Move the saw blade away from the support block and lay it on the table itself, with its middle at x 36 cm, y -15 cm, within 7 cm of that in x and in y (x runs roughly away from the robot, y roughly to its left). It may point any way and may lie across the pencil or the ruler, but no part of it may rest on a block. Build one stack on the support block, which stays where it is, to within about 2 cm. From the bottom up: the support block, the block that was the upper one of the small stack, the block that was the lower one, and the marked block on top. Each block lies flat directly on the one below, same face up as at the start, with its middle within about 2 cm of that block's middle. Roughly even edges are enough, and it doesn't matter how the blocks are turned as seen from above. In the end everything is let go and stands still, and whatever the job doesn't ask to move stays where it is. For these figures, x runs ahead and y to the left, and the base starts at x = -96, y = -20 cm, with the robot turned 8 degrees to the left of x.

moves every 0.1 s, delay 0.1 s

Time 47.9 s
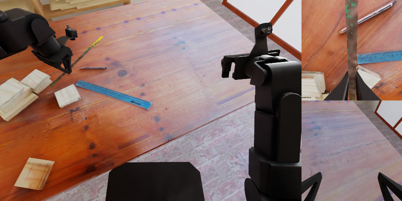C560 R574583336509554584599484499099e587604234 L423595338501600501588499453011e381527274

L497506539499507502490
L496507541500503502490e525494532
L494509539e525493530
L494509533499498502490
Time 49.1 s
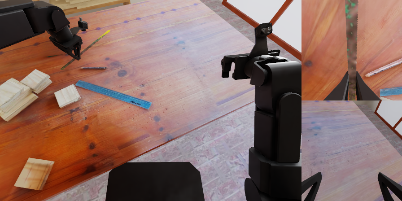C560 R574583336509554584599484499099e587604234 L422603360500600501585500448011e395526291

L501513499
L501510499e506498506
L502512498e507498506
L500511498
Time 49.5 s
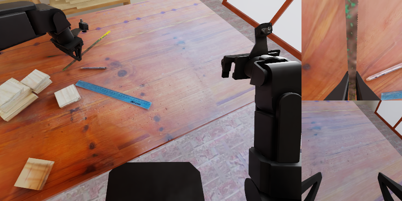C560 R574583336509554584599484499099e587604234 L422607359500600500585500448011e396526292

L501504503
L502502503
L502502502
L502502502
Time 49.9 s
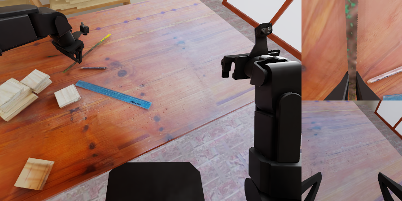C560 R574583336509554584599484499099e587604234 L422607359500600500585500448011e396526292

L502502502500501500520
L502502501500501500520
L500501500500500501517
hold
hold
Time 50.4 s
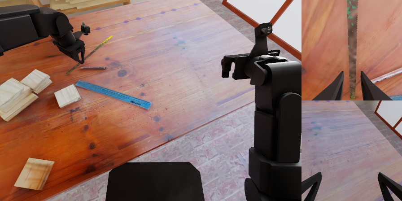C560 R574583336509554584599484499099e587604234 L422607360500600500585500448029e397527293

hold
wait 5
L500480500500500500519
L500461500500500500519
L490450493502499499536
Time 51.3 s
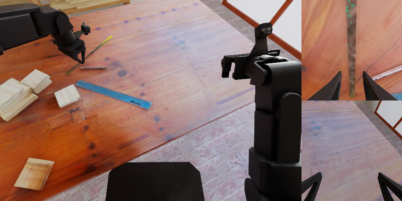C560 R574583336509554584599484499099e587604234 L424602359499600499584501446046e395524291

L474455482502496499527
L464476473500495498540
L468491473500497498528
L472498473500498499516e479489473
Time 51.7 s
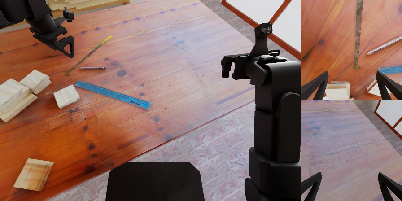C560 R574583336509554584599484499099e587604234 L414591353499600500587501450089e388518284

L481499479e486489481
L477499478499499500500
L475499477500498499500
L469500473500497499500
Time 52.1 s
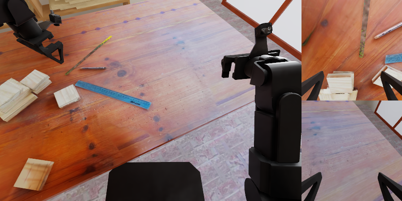C560 R574583336510554584599484499099e587604234 L405590345499600501587501451098e381515275

L474500478500497500500
L481503482
L485506484
L484507484499499500500
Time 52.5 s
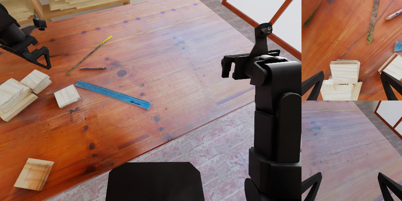C560 R574583336509554584599484499099e587604234 L398590339500600502588500453098e376514268

L483506485e495495490
L487507487e496495492
L490503490
L492499493
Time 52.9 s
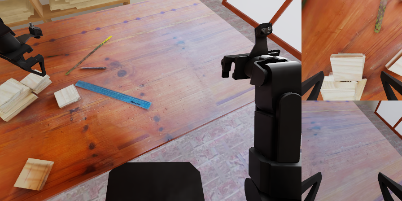C560 R574583336509554584599484499099e587604234 L393593334499600499589501454098e375513265

L492500493
L491500493501498499500
L492501493
L494501494
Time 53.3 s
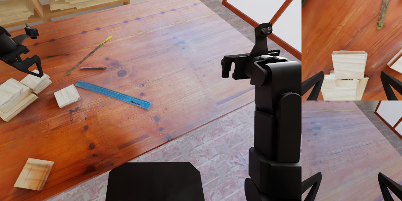C560 R574583336509554584599484499099e587604234 L391593333500600501589501454098e374513264

L496501495
L498500497
L497500497
L497500497
L497500497
L497500497
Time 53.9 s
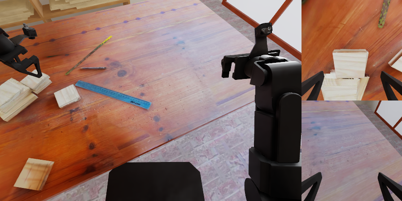C560 R574583336509554584599484499099e587604234 L390593333500600501589500455098e374512263

L499500498
hold
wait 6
L498508498
L497515496499501501500
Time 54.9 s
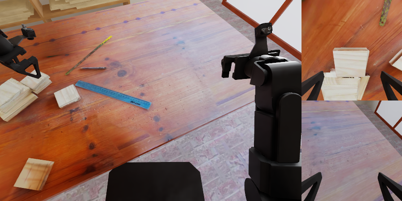C560 R574583336509554584599484499099e587604234 L390594332500600501589500455098e374513262

L495518495
L496516498
L496515500
L496513501
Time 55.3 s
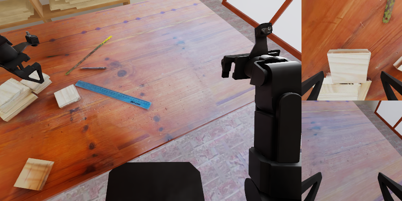C560 R574583336509554584599484499099e587604234 L390599330501600501589500454098e374514263

L497510502
L499508503
L501505503
L500504503
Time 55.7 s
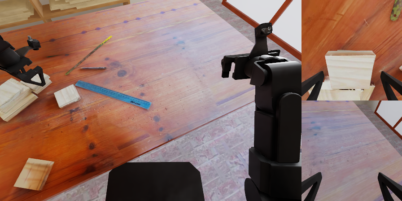C560 R574583336509554584599484499099e587604234 L389603330501600500589500455098e374515263

L500502503
L499502503
L499501503
L499502503
L500501502500500500460
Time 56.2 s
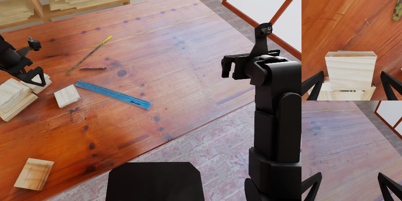C560 R574583336509554584599484499099e587604234 L389603330500600500589500455098e374516264

L500500501500500500460
L499500500500500500470
L500500500500500500487
L500500500500500500487
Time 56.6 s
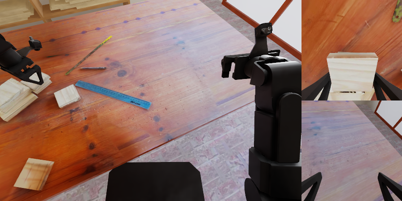C560 R574583336509554584599484499099e587604234 L389603331500600500589500455068e374516264

L500500500500500500487
L502485499
L503471498
L506473501
L503483503
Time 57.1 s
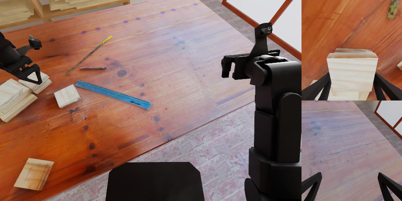C560 R574583336509554584599484499099e587604234 L389600330498600498589501454068e374515264

L502493501
L502495500
L502495500
L502495500
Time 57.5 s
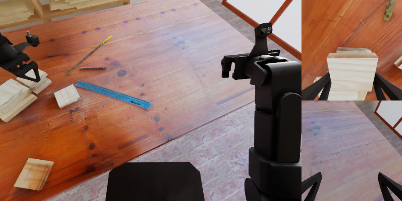C560 R574583336509554584599484499099e587604234 L390598330499600499589501454068e374514263

L501495501
L501495501
L501496502
L501498501
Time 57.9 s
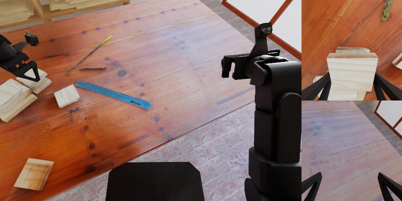C560 R574583336509554584599484499099e587604234 L390597330500600500589500454068e373514262

hold
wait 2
L513500494500507500490
L526500488500513500490
L535500483500518501490
